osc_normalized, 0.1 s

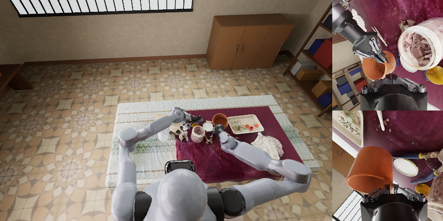R 595 -370 102, 86 1 -50, -33 76 -56, 9. L 599 -295 145, 20 -80 -56, 24 59 -77, 2. Camera -116 49 1173, 63 -4 -77, -7 -100 -1

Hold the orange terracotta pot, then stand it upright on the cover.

[-0.001, 0.003, 0.001, 0.000, 0.000, 0.000, 1.00, -0.001, 0.002, -0.004, 0.000, 0.000, 0.000, 1.00]
